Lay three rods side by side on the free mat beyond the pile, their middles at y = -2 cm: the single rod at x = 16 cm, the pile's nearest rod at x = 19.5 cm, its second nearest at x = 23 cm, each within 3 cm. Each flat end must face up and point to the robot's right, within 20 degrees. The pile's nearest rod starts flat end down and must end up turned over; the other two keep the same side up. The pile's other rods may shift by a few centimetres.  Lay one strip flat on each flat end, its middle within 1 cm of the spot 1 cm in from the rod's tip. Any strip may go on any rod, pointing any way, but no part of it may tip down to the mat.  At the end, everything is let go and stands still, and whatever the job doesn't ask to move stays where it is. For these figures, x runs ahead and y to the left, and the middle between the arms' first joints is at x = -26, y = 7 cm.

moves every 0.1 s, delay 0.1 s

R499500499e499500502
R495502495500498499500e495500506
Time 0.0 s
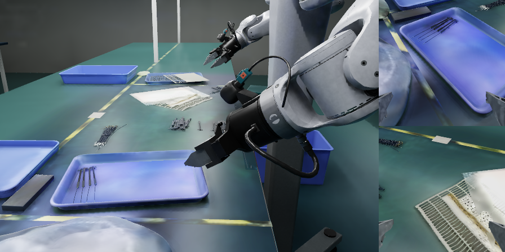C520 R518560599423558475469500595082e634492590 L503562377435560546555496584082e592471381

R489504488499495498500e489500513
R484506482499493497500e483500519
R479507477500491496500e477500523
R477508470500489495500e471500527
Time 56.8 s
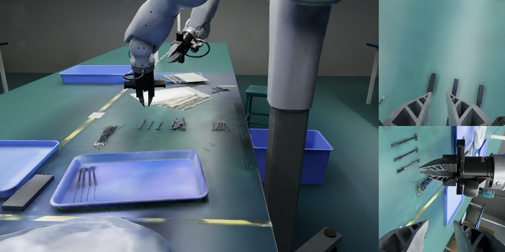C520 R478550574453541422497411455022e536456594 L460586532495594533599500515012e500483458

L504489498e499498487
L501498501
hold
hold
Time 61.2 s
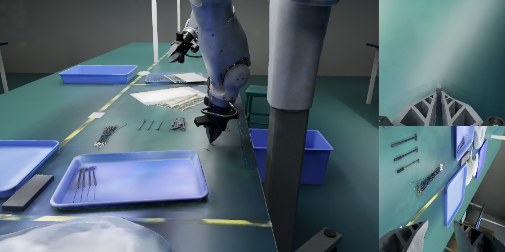C520 R478550574453541422497411455022e536456594 L515601481484594530588500547004e508481413

L501492500
L501483500
L494470506501508500497
L488463510501517500497
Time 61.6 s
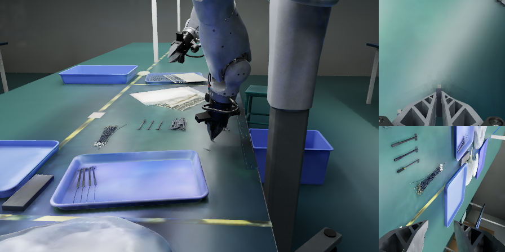C520 R478550574453541422497411455022e536456594 L517597482486594530590499544004e509478412

L479462514501520502497
L476464517500519503497
L482479512500511503497
L490492505500503502497
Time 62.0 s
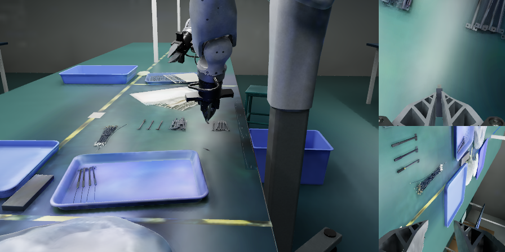C520 R478550574453541422497411455022e536456594 L511584487494594533598499521004e511465413

hold
hold
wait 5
L497501500e499500501
L490504502500501500497e497501505
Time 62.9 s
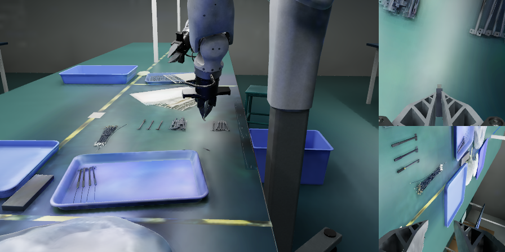C520 R478550574453541422497411455022e536456594 L510583487493594533598500519004e511463415

L481508504499503501497e493503511
L473512507498504501497e490506517
L467515510498504501497e487509522
L461517514498505501497e486512526
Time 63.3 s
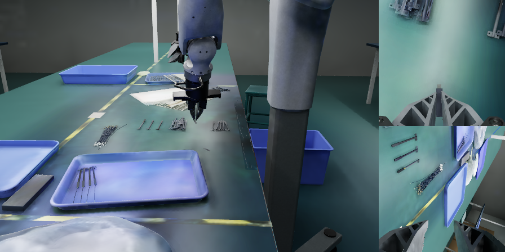C520 R478550574453541422497411455022e536456594 L503586489494594532599500516004e509464418

L458517519498505501497e485514530
L456516524498506502497e486517533
L457514530499507502497e487519536
L460512535500506501497e489520537
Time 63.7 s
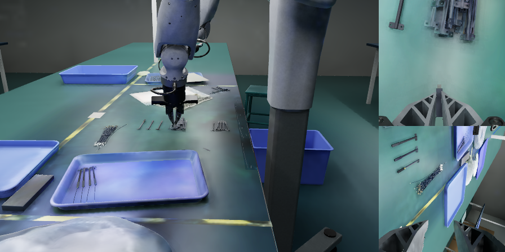C520 R478550574453541422497411455022e536456594 L486591496495595530600502509004e503469430

L464510539500506500497e492522538
L469507541501506500497e494523537
L474504542501506500497e497522536
L480502541502505499497e499521534
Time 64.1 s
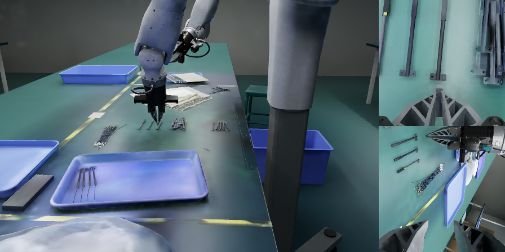C520 R478550574453541422497411455022e536456594 L470595512498595531600502499004e500478446

L485500540502504499497e501520531
L489500535502504499497e502518526
L494499529502503499497e503515521
L496500521e503510515
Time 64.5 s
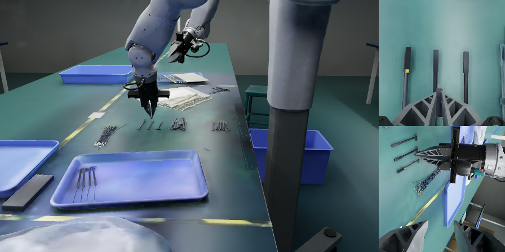C520 R478550574453541422497411455022e536456594 L464594527502594533600501493004e500485457

L499500512e502506509
L501501505e501503504
L501502501
L501502500
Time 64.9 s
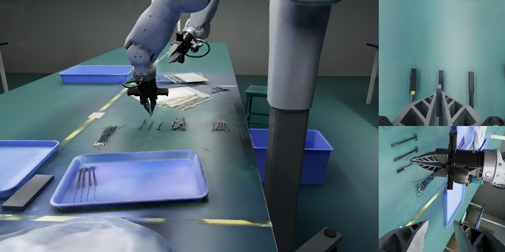C520 R478550574453541422497411455022e536456594 L463593532502594534600501492004e501487461

L501502499
L501502499
L501502499
hold
hold
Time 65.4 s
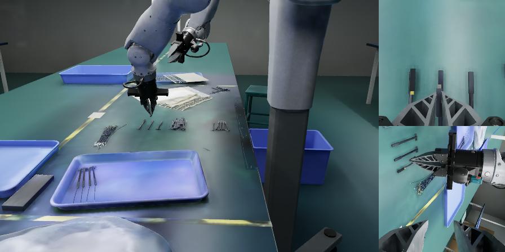C520 R478550574453541422497411455022e536456594 L463594532502594534600500492004e501487461

hold
L500503502
L501505504
L502505505
L501504503
L500503503
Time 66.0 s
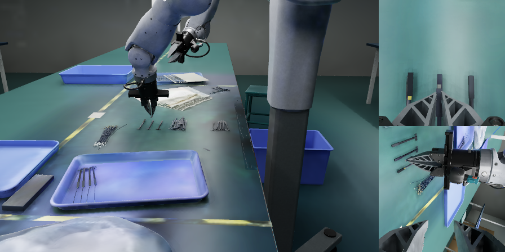C520 R478550574453541422497411455022e536456594 L464595533502594534600500492004e501489462

L500504503
L501504503
L501504503
L500504503
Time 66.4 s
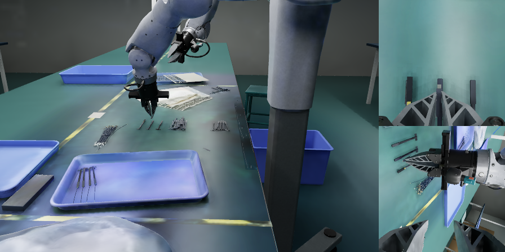C520 R478550574453541422497411455022e536456594 L464596534502594534600500492004e501490463

L500503501
L500502501
L500502502
L501503503
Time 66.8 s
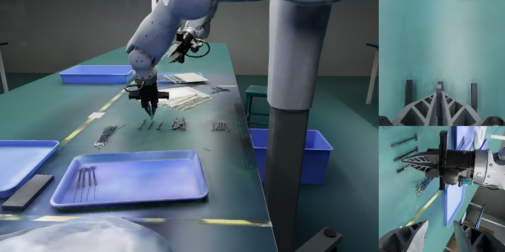C520 R478550574453541422497411455022e536456594 L464597535502594534600500492004e502491464

L501504502
L501504502
L500504502
L500504502
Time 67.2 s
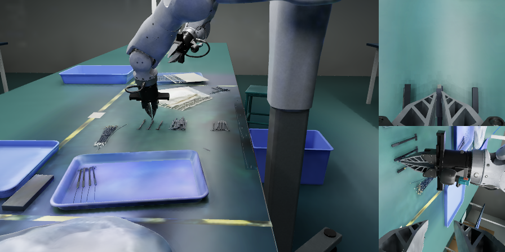C520 R478550574453541422497411455022e536456594 L464599536502594534600500492004e502492465

L500504500
L501503500
hold
hold
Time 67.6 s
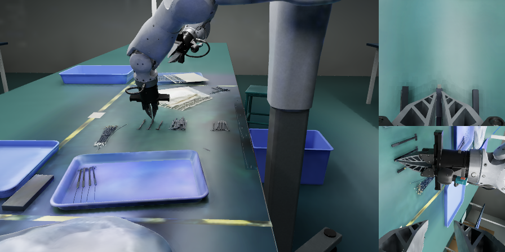C520 R478550574453541422497411455022e536456594 L464600536503594534600500492004e502493466

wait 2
L499500500501501500514
L499500500501500500509
L500501499500500500505
hold
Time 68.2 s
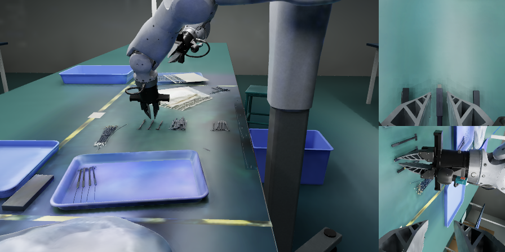C520 R478550574453541422497411455022e536456594 L464600536502594534600500492013e502493466

hold
hold
L500491500
L500482500
L501468495500491500500
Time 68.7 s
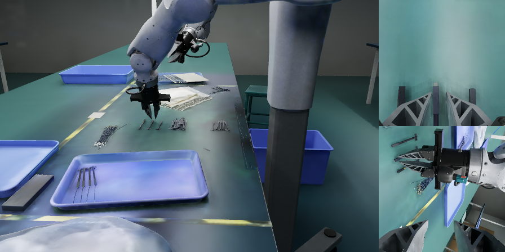C520 R478550574453541422497411455022e536456594 L465599536503594534600500491012e502492464

L505461491500483500500
L511459485501481500500
L514462482501481500500
L510477488501490500500
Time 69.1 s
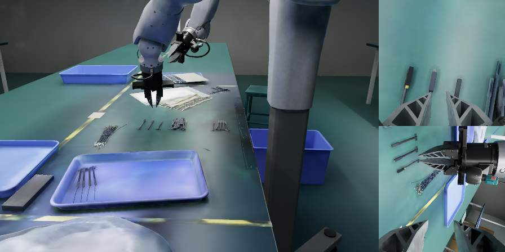C520 R478550574453541422497411455022e536456594 L468586531495594533599500515012e500481454

L504490498
L500497501
L498497501
L498497502
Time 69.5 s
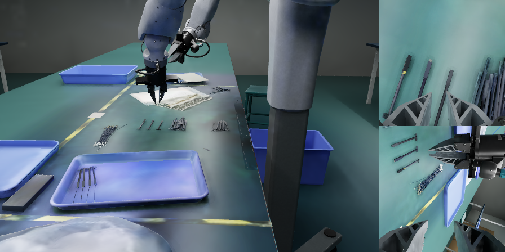C520 R478550574453541422497411455022e536456594 L470582529494594533598499520012e500478448

L498498501
hold
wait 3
L500502496e500500498
L500507485499498502500e500498491
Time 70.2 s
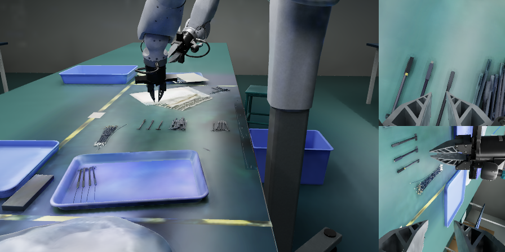C520 R478550574453541422497411455022e536456594 L469581529493594534598500520012e500478447

L502514467497497503500e501496481
L508520451497496503500e502495471
L514523440497494503500e504494463
L524524432498492501500e507494458
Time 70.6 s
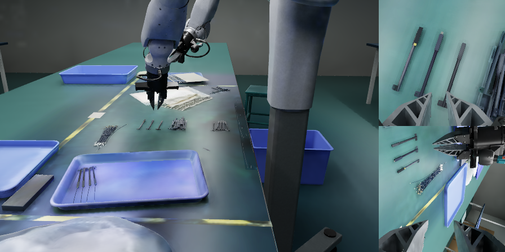C520 R478550574453541422497411455022e536456594 L470587516486594531597506525012e501476439

L534522430499490500500e511494454
L543518431499487499500e515494453
L552513438500486498500e518495454
L557507447501485497500e520497456
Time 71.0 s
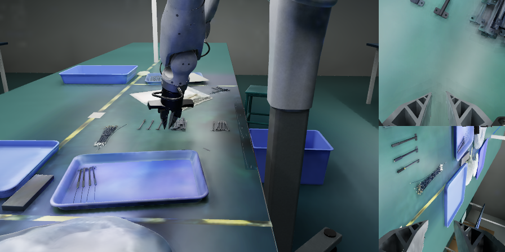C520 R478550574453541422497411455022e536456594 L483594490479594528592509539012e505474422

L560501456502484495500e522498459
L557497467503485495500e522499465
L549494477503487496500e519500471
L539494485502490496500e515501479
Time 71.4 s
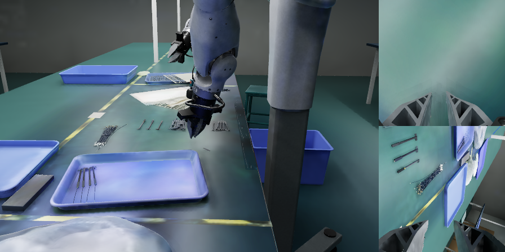C520 R478550574453541422497411455022e536456594 L504594474477594527581504558012e513473407

L525496491501493497500e510501487
L511498496500497498500e504500495
L505500498
L502501499
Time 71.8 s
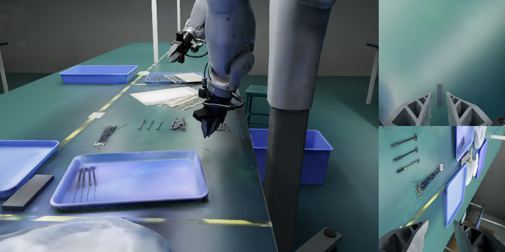C520 R478550574453541422497411455022e536456594 L511592471477594526577501564012e517473402

L502501499
L503501499
L503501499
L502501499
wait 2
L500506501
L500511501
L498513502
L498513502
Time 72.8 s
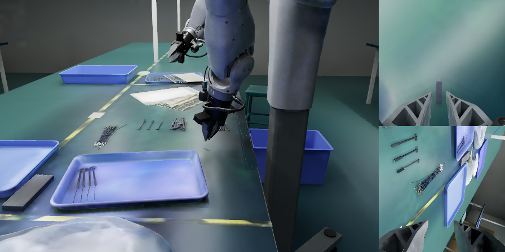C520 R478550574453541422497411455022e536456594 L512595471478594526576500564012e515475403

L497514503
L498514503
L498510502
L499506502
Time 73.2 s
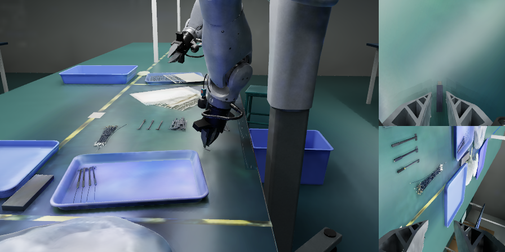C520 R478550574453541422497411455022e536456594 L512601471478594526576500564012e513479405

L499502502501500501488
L499501501501500500488
L499499500
L498499500
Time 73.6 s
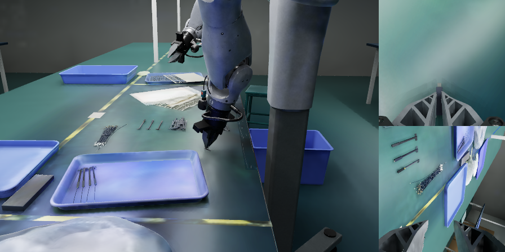C520 R478550574453541422497411455022e536456594 L512601472479594526577499564004e513480406

L498499500
L499490500
L499481500
L494470506500509501497
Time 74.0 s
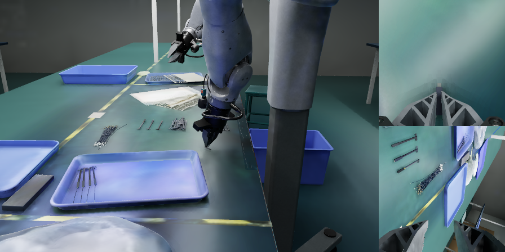C520 R478550574453541422497411455022e536456594 L512599471479594526577499564004e514477405

L490463512500517501497
L483461518500520502497
L481464521500520502497
L484478514501512503497
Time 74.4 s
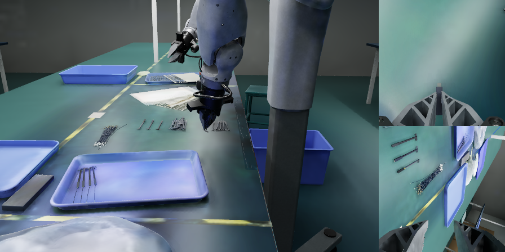C520 R478550574453541422497411455022e536456594 L510586476487594530589498545004e516466405

L489491505501503503497
L497499501
hold
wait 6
L498501500e499500502
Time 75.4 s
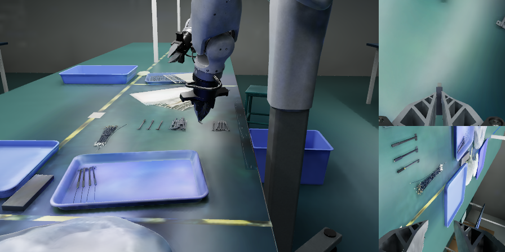C520 R478550574453541422497411455022e536456594 L507582479487594532592500539004e516462407

L491504502499502500497e495501507
L483508504498505501497e490502513
L474512507497507502497e486504519
L469514511497508501497e483507525
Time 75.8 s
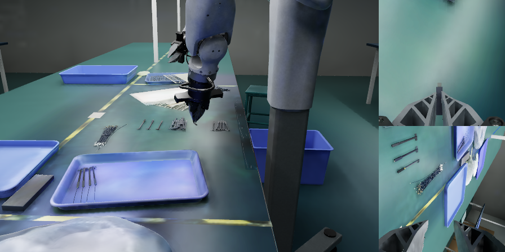C520 R478550574453541422497411455022e536456594 L503584479487594531593501537004e515462409

L464515518497510501497e481509530
L461516524498511502497e480512535
L462515532498512502497e480515539
L465514539499512501497e482518541
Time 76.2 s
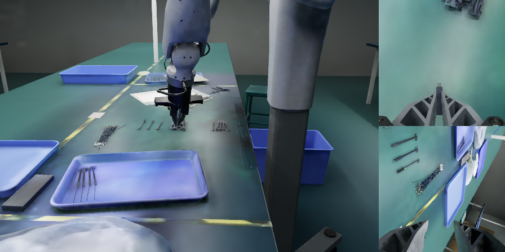C520 R478550574453541422497411455022e536456594 L487590487489595529597504522004e507467422

L469512546500512500497e484521542
L475510550500512500497e488522543
L481508553500511499497e491523542
L487506553501510498497e494523540
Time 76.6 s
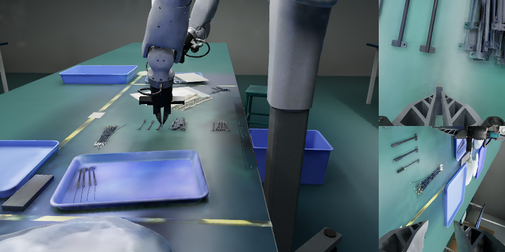C520 R478550574453541422497411455022e536456594 L475594505495595531600504506004e501474439

L492504550502508498497e497521536
L497503545502507499497e499518532
L500502538502506499497e501516526
L502501529501504498497e501512519
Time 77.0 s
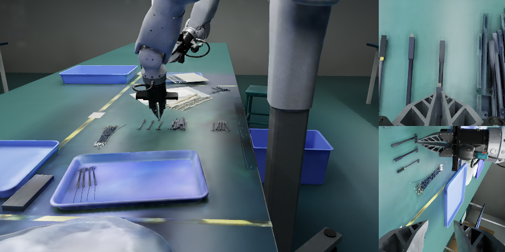C520 R478550574453541422497411455022e536456594 L472595524500594533600502494004e500481452

L502501517e501508512
L502501507e501503505
L502501501
hold
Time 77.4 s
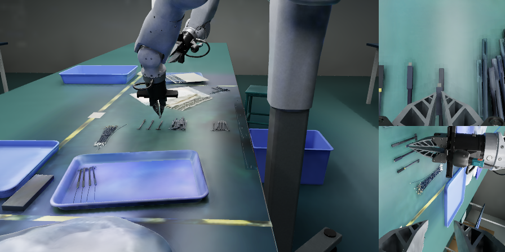C520 R478550574453541422497411455022e536456594 L472595530502594534600500492004e500484457

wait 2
L501503502
L501504504
L502505505
L501503503
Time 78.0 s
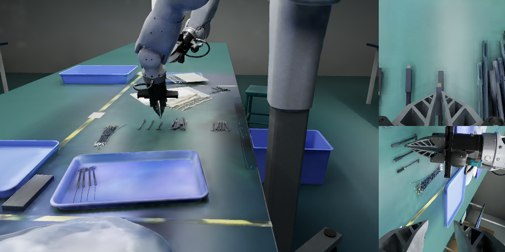C520 R478550574453541422497411455022e536456594 L472596531503594534600500492004e500485458

L501503503
L500503503
L501504503
L500503503
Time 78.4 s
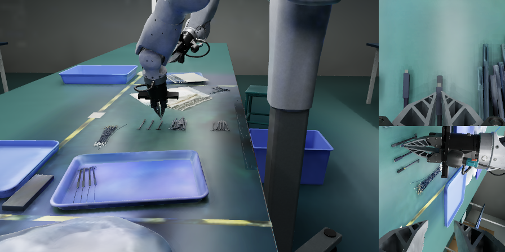C520 R478550574453541422497411455022e536456594 L472597532503594534600500492004e500486459

L500503503
L500503503
L501503503
L501503502
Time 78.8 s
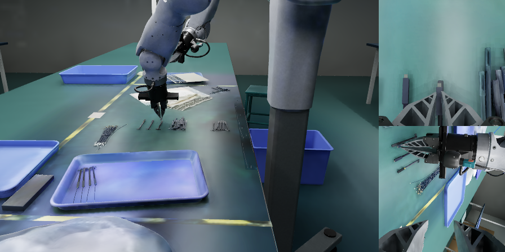C520 R478550574453541422497411455022e536456594 L472598534503594534600500492004e501488460

L501503502
L500503503
L500503502
L501503501
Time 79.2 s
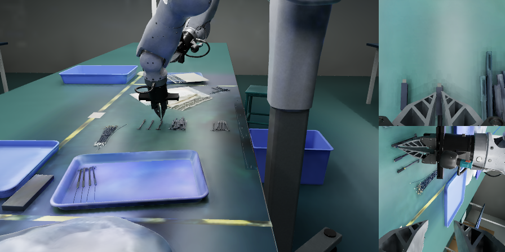C520 R478550574453541422497411455022e536456594 L472599535503594534600500492004e501489461

L501504500
L500503499
L499502499
hold
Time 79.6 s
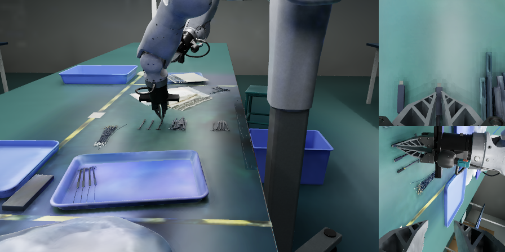C520 R478550574453541422497411455022e536456594 L473600535503594534600500492004e501489461

hold
hold
hold
L501501499
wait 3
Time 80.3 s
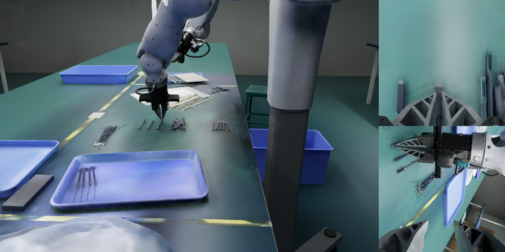C520 R478550574453541422497411455022e536456594 L473600535503594534600500492004e501490461

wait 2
L500500500501500500514
L500500500501500500509
L500500500500500500505
hold
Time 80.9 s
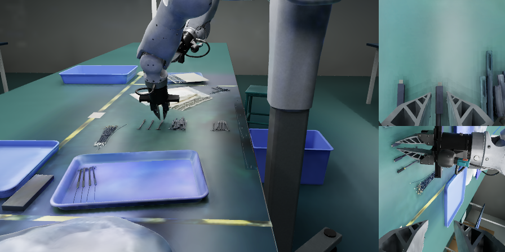C520 R478550574453541422497411455022e536456594 L473600535503594534600500492013e501489461

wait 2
L500491500
L500482500
L498468495500500500528
L497461490500500500528
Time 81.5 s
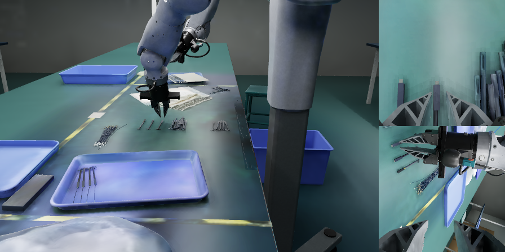C520 R478550574453541422497411455022e536456594 L474598535503594534600500491012e501487460

L495460484501500501517
L495463480
L497478487
L498491496
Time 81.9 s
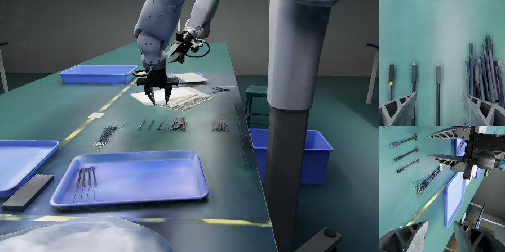C520 R478550574453541422497411455022e536456594 L473584528503594534600500491039e500476452

L501498501
L500498501
hold
hold
hold
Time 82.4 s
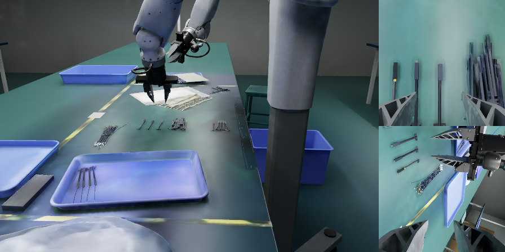C520 R478550574453541422497411455022e536456594 L472582527502594534600501491039e500474451

hold
hold
hold
hold
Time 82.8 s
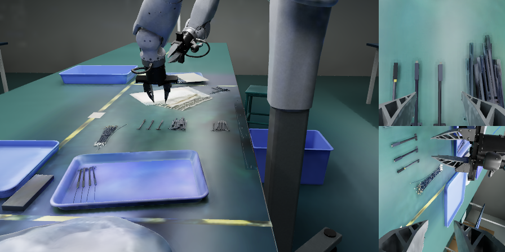C520 R478550574453541422497411455022e536456594 L472581528503594534600501491039e500474451

hold
hold
hold
hold
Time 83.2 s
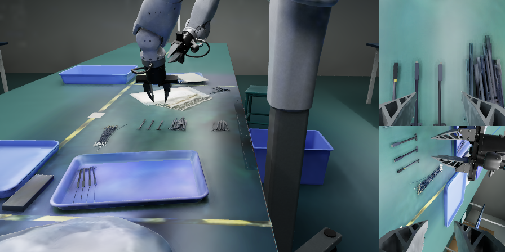C520 R478550574453541422497411455022e536456594 L472581528503594534600501491039e500474451

done
